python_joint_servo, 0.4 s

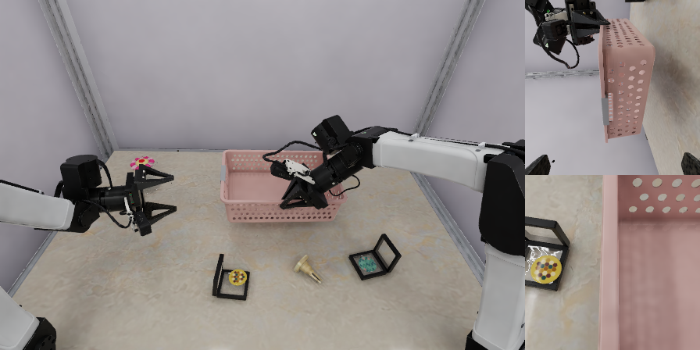R joints 35 109 90 -42 -41 -49, 314 -50 164, -7 74 -66, 100 9 -1, 10. L joints -3 92 37 37 71 107, 330 223 174, 26 -96 -10, -2 10 -99, 96. Camera -170 11 650, 77 -1 -64, 0 -100 2
right.servo_j([0.616, 1.906, 1.576, -0.729, -0.708, -0.861])
right.gripper.move(0.010)
left.servo_j([-0.058, 1.604, 0.640, 0.646, 1.238, 1.876])
left.gripper.move(0.096)

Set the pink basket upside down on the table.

right.servo_j([0.642, 1.944, 1.669, -0.846, -0.799, -1.020])
right.gripper.move(0.000)
